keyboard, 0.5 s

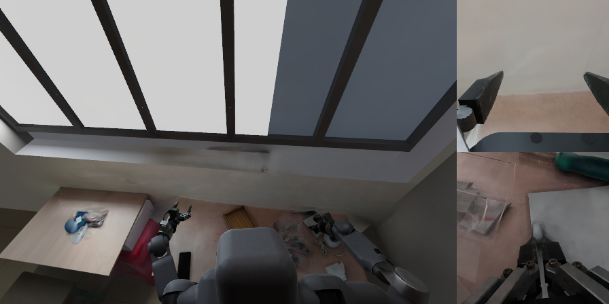R 506 1278 538, -22 88 42, 90 1 44, 8. L -314 1076 610, 23 27 93, 97 0 -24, 88. Camera 1299, -2 71 71, 100 3 0

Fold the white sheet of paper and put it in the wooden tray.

R> a4 r107 w3 x8
